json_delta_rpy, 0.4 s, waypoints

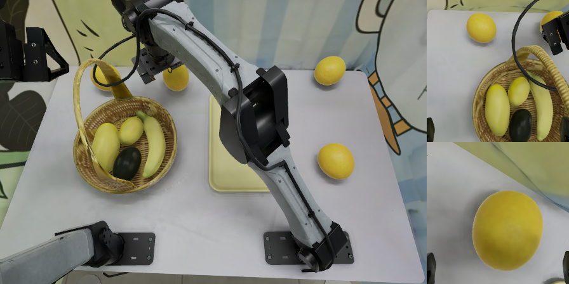R 449 109 105, 37 7 -93, 46 -88 12, 98. L 275 273 308, 49 -2 -87, 0 -100 2, 98. Camera 34 -15 577, 38 1 -92, -1 -100 -1

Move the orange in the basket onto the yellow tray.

{"right": {"position": {"x": 25.0, "y": -10.2, "z": -78.5}, "rotation": {"roll": -1.7, "pitch": 2.4, "yaw": 0.7}, "grip": 1.00}, "left": {"position": {"x": 0.1, "y": -0.1, "z": 0.2}, "rotation": {"roll": 0.0, "pitch": -0.1, "yaw": 0.0}}}
